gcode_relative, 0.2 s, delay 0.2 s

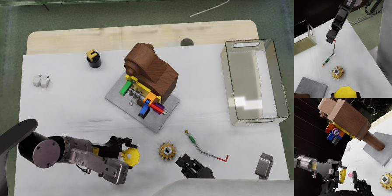R 211 -32 181, 72 69 -9, 34 -46 -82, 29. L 237 109 128, 2 -69 -72, -92 26 -27, 48. Camera 112 64 964, 32 -1 -95, -3 -100 0

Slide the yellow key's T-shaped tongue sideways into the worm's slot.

T1 G91 G1 X0.4 Y0.2 Z0.5
T2 G91 G1 X1.6 Y-24.5 Z11.1 A-3.0 B-1.2 C0.7 S3.8
